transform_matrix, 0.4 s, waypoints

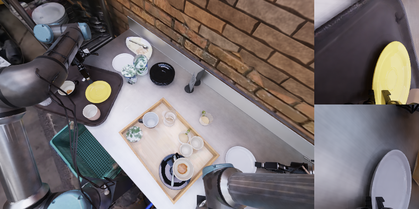R 237 -473 23, 11 73 -67, 10 67 74, 8. L 574 449 30, -57 -51 -64, -48 -43 77, 13. Camera 165 3 766, 39 5 -92, 13 -99 0
right matrix: -0.989 0.102 0.108 0.237 0.149 0.665 0.732 -0.473 0.003 0.740 -0.673 0.023; gripper: 0.008
left matrix: 0.668 -0.479 -0.570 0.574 -0.745 -0.430 -0.511 0.449 0.000 0.765 -0.644 0.030; gripper: 0.013

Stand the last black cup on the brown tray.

right matrix: -0.989 0.102 0.109 0.236 0.150 0.666 0.731 -0.481 0.002 0.739 -0.674 0.031; gripper: 0.020
left matrix: 0.669 -0.479 -0.569 0.579 -0.743 -0.429 -0.513 0.453 0.002 0.766 -0.643 0.038; gripper: 0.014
